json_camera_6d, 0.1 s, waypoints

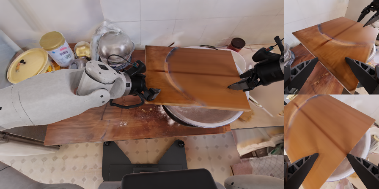R 368 -45 570, -39 20 90, 74 -51 44, 82. L 32 -40 569, 61 -6 79, 62 65 -44, 82. Camera 784, 0 -43 -90
{"right": {"position": [0.368, -0.045, 0.570], "rotation": [-0.545, -0.837, -0.054, 0.741, -0.511, 0.435], "gripper": 0.082}, "left": {"position": [0.032, -0.040, 0.569], "rotation": [0.485, -0.760, -0.432, 0.624, 0.647, -0.438], "gripper": 0.082}}

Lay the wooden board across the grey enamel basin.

{"right": {"position": [0.391, -0.039, 0.569], "rotation": [-0.533, -0.843, -0.074, 0.728, -0.501, 0.468], "gripper": 0.082}, "left": {"position": [0.081, -0.033, 0.567], "rotation": [0.483, -0.751, -0.451, 0.598, 0.659, -0.457], "gripper": 0.082}}
